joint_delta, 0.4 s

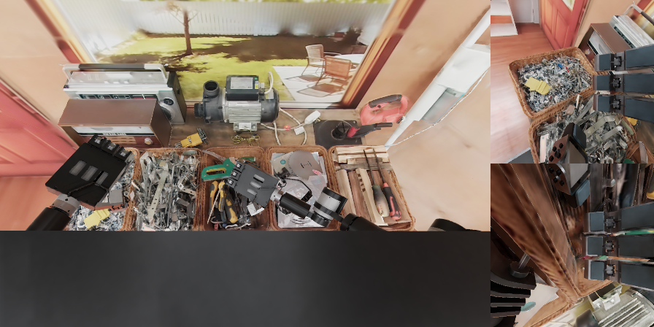R joints 104 -77 -122 -49 -22 -33 -2, 377 -19 22, 41 -22 -89, -87 -40 -30, 17, tips -110 -70 127, -92 -90 121, -68 -108 122, -47 -128 116. L joints -71 -33 -13 135 -94 88 -68, 281 348 255, -5 38 -92, 94 34 9, 41, tips -112 65 131, -107 111 130, -84 131 131, -61 150 124. Torso joints 109. Base. Head 0 63. Camera 42 0 864, 45 -1 -89, 0 -100 1

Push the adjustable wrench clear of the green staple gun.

R502497498497498512500499t500500500i500499500r500499500 L500500500500500500500499t500500500i500500500r500500500 B500500500
